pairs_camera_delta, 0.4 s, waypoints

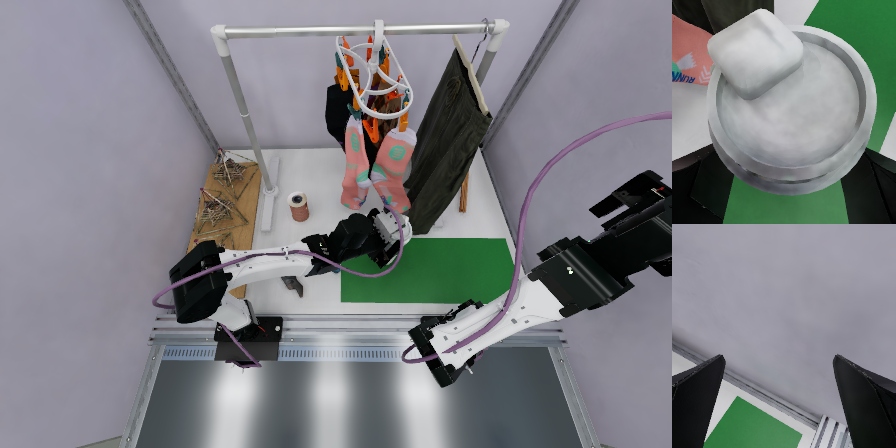R 535 -7 447, 88 -39 26, 47 76 -45, 86. L 152 47 755, 83 -19 53, 46 77 -44, 75. Camera 865, -3 -49 -87

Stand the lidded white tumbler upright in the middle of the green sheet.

R: position x=+0 y=+0 z=+0 rotation rx=+0.1 ry=+0.1 rz=+0.0 | L: position x=+129 y=+20 z=-4 rotation rx=+2.2 ry=+6.2 rz=+6.0 grip=-41
